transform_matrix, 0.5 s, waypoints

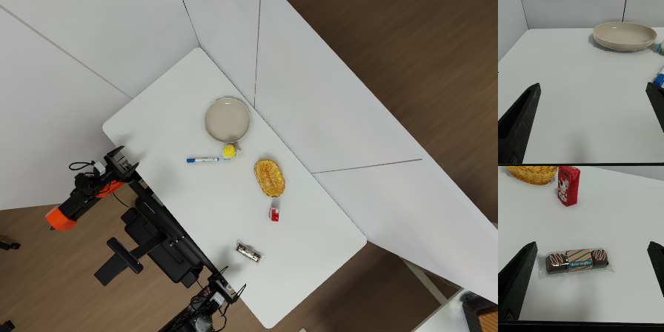R 134 -314 138, 98 10 -19, 12 -98 13, 90. L 112 332 122, 100 2 1, 2 -100 -1, 90. Camera 417 -72 1130, 4 5 -100, 76 -65 0
right matrix: 0.176 0.124 0.977 0.134 0.147 -0.984 0.099 -0.314 0.973 0.126 -0.191 0.138; gripper: 0.090
left matrix: -0.005 0.024 1.000 0.112 -0.012 -1.000 0.024 0.332 1.000 -0.011 0.005 0.122; gripper: 0.090

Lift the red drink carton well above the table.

right matrix: 0.381 0.499 0.778 0.236 0.355 -0.856 0.375 -0.299 0.854 0.133 -0.504 0.165
